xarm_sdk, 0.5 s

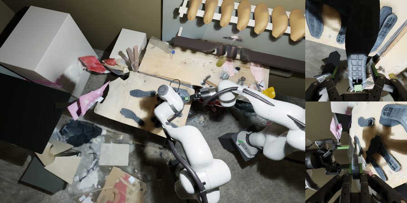R 512 59 238, 31 85 -41, -14 -39 -91, 15. L 535 137 230, -13 -35 -93, 93 -36 1, 76. Camera 380 416 1349, 20 -10 -98, -43 -90 0
right.set_servo_cartesian([511.7, 59.0, 238.3, -114.5, -0.1, -20.1])
right.set_gripper_position(146)
left.set_servo_cartesian([535.3, 136.6, 229.8, 179.7, 21.9, 68.7])
left.set_gripper_position(753)

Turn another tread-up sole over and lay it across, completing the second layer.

right.set_servo_cartesian([512.0, 59.2, 238.2, -114.4, 0.1, -20.2])
right.set_gripper_position(0)
left.set_servo_cartesian([536.8, 122.6, 209.7, 178.6, 23.5, 67.3])
left.set_gripper_position(754)
